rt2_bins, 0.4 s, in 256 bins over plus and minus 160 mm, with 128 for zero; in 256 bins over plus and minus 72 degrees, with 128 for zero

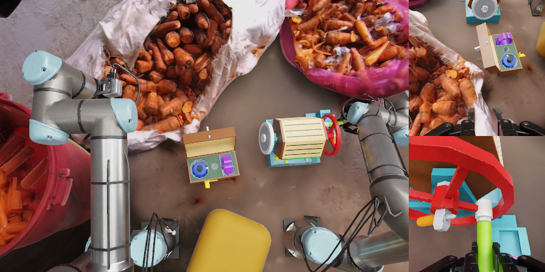R 465 -464 99, -2 48 -88, 100 6 1, 21. L 431 344 408, 0 -35 -94, -100 0 0, 28. Camera 136 112 1256, 24 -1 -97, -2 -100 1

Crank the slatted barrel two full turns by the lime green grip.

0 91 126 121 128 128 128 255 128 128 128 128 128 128 173
